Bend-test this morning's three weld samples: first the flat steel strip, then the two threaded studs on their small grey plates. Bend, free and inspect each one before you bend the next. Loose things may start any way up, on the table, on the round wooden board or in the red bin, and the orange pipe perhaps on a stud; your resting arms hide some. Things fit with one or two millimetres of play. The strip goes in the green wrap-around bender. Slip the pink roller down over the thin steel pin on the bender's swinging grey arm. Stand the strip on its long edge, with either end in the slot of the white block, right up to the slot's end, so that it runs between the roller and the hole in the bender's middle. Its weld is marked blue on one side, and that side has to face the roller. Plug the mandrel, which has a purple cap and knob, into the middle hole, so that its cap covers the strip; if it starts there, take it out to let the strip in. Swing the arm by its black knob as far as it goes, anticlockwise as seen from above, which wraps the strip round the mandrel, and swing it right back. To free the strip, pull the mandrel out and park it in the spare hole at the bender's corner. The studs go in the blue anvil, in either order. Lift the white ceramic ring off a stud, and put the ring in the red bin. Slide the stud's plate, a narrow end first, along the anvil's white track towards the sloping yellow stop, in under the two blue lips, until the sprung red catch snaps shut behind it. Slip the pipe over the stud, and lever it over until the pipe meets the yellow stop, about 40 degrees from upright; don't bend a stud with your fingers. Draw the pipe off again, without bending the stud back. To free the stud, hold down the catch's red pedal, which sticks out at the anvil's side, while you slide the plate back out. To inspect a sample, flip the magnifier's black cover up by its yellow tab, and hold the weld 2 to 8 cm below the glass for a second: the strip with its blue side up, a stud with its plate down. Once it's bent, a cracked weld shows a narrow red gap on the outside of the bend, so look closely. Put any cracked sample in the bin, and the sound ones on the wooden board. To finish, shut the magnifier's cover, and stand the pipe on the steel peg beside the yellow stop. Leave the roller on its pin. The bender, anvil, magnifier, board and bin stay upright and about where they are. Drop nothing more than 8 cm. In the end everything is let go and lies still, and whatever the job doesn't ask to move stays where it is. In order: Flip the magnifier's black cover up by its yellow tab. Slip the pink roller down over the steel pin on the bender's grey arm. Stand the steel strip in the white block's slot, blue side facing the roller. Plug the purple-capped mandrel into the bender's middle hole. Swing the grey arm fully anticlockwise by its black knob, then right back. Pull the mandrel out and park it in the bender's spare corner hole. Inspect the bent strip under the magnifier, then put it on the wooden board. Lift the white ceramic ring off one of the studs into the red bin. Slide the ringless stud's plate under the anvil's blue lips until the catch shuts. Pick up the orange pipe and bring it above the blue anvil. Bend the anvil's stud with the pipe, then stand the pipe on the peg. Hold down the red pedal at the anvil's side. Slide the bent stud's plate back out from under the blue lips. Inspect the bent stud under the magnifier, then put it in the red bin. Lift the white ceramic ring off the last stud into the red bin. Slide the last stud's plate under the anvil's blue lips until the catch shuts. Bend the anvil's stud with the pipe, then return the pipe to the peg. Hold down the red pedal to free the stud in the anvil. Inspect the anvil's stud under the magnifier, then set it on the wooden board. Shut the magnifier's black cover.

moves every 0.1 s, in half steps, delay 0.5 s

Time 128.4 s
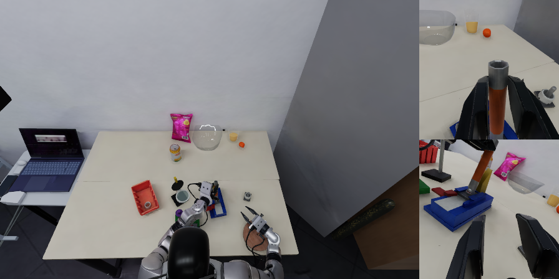C549 R548749358433502574570467564031e565733283 L515737386549521585587482454018e462738316

L498508514482500496490
L498506511484498495490
L497508512484498495490
L498508514482498496490
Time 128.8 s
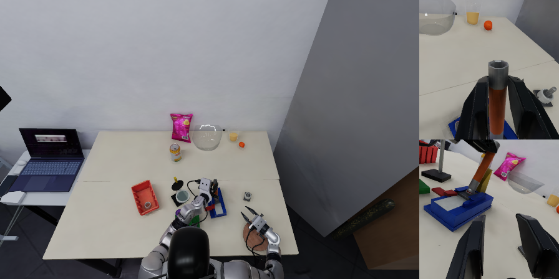C549 R548749358433502574570467564031e565733283 L515738388549528583587476457018e463735318

L498508511485500496490
L498508511485500496490
L497508512482500496490
L497508510486500498490
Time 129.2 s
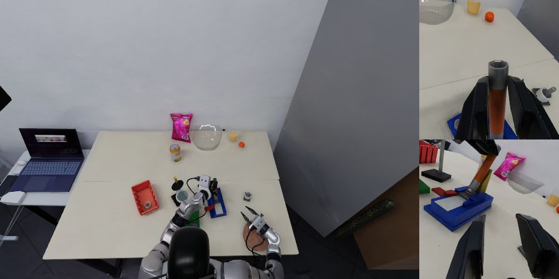C549 R548749358433502574570467564031e565733283 L514739391550535579586469460018e464732321

L499506508488498497490
L499506508488498497490
L498508511485498496490
L498510511485500496490
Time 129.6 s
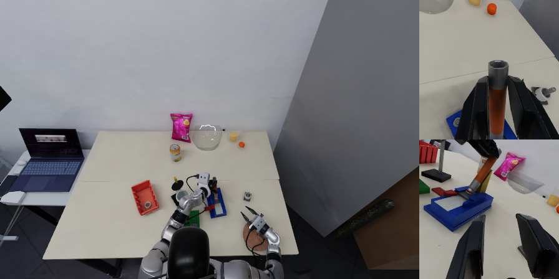C549 R548749358433502574570467564031e565733283 L514740393551542575585463463018e465729323

L498510511485500496490
L497510512484498495490
L500500500500500500490
L500500500500500500490
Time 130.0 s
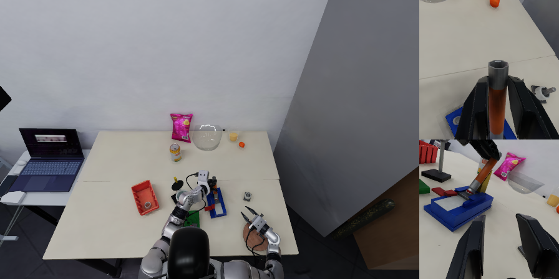C549 R548749358433502574570467564031e565733283 L513742394551546572585460466018e465726325

L499496498
hold
hold
hold
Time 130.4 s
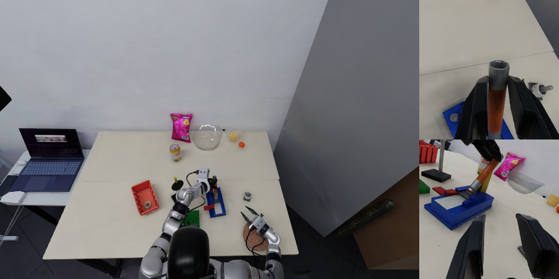C549 R548749358433502574570467564031e565733283 L514742395554551567583456467018e466721327

hold
L498488501508496501490
L496478501517494503490
L495462514517496503490
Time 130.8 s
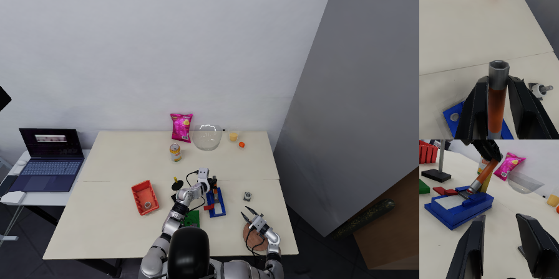C549 R548749358433502574570467564031e565733283 L514742395553551568584457467018e466722327

L497448527513498501490
L496442538509498499490
L495442541506498495490
L497434530
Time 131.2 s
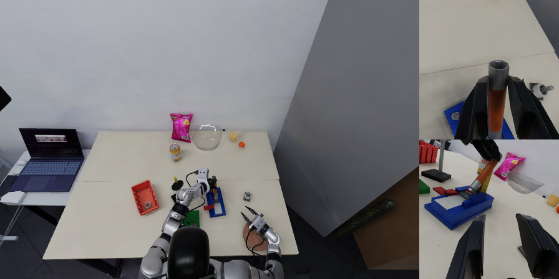C549 R548749358433502574570467564031e565733283 L513742395552550569584457467018e466722327

L500426520
L503414510
L504408505
L506406501
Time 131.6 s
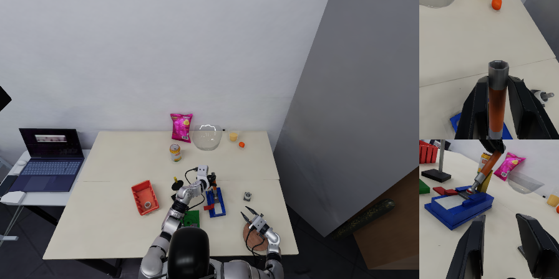C549 R548749358433502574570467564031e565733283 L512735399550549571586460467018e466717329

L506406501
L506436501
L506468501
L507484502
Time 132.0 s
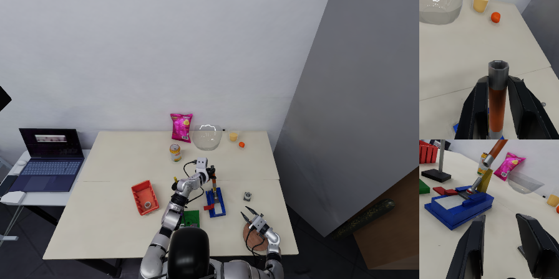C549 R548749358433502574570467564031e565733283 L511725402549548572586461467018e467708331

L507480502505502496490
L507478502505502496490
L508474504508500497490
L504482505506500498490
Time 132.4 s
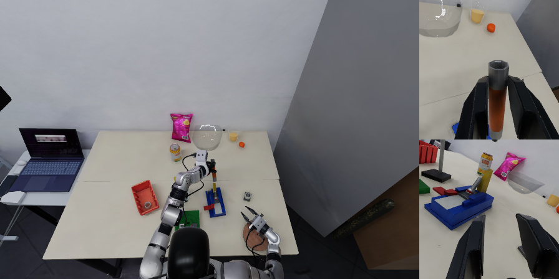C549 R548749358433502574570467564031e565733283 L511713402549549572586461468018e468698331

L501490504
L501494502
hold
hold
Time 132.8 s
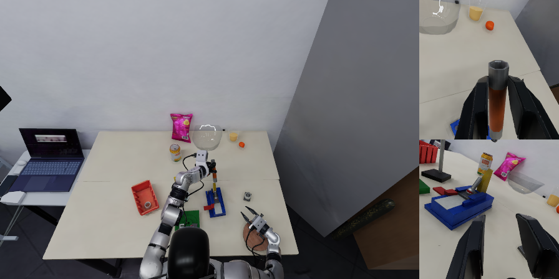C549 R548749358433502574570467564031e565733283 L511712402550548572586460467018e468697331

hold
L495504504501498502490e498508501
L484514512506492508490e497522502
L469530525515484517490e495540504
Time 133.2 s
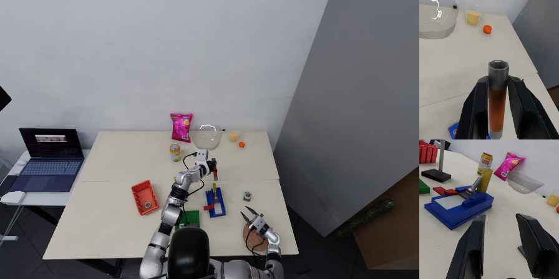C549 R548749358433502574570467564031e565733283 L512711402551547572585460466018e468696331

L458544531523478525490e492560503
L455544530531476532490e492572499
L461536521540476535490e491578491
L473530507545478534490e493584483
L486522488547482527490e491590474
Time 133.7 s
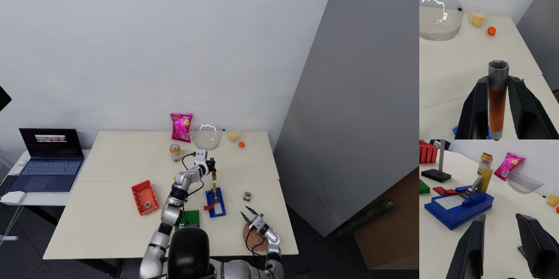C549 R548749358433502574570467564031e565733283 L508714404545547576588465469018e467700331

L506510468548486522490e491586467
L518500450547490513490e492582461
L529492434544496503490e493574456
L531488428538498494490e494566455
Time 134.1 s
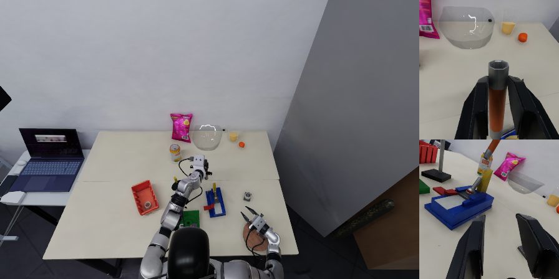C549 R548749358433502574570467564031e565733283 L499725408523538590597489480018e465714329

L528482430533500491490e497552458
L524482441525500489490e500538466
L517486458516500491490e501524477
L509490479508500494490e502512489
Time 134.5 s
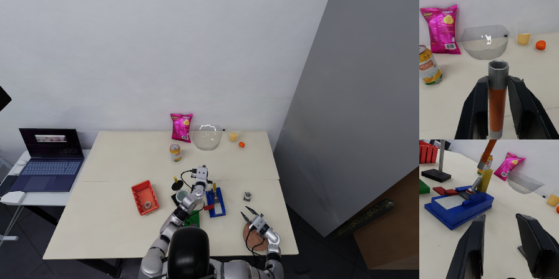C549 R548749358433502574570467564031e565733283 L500729401514516598599503485018e463728324

L503496490
L499502496
L499504498
L499506498
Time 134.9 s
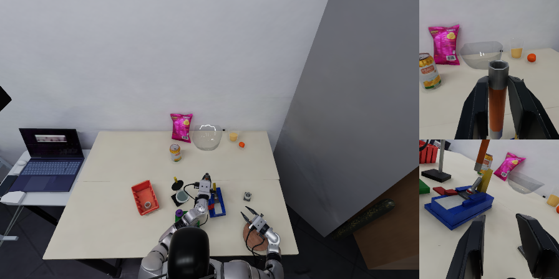C549 R548749358433502574570467564031e565733283 L504728392514502599599502486018e462736318

L499506498
L499506498
hold
hold
